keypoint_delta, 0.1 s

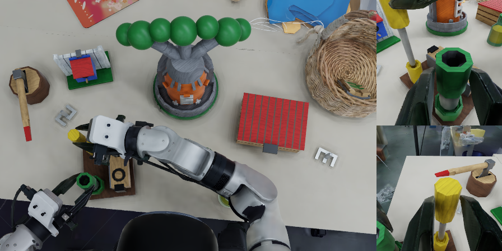R -206 768 167, -95 27 14, 14 -1 99, 23. L -202 814 86, 61 27 75, 78 -1 -63, 30. Camera 917, 0 97 24, 100 0 0

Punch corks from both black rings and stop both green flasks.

R543477500501494518497495489 L494478531522495464555494460
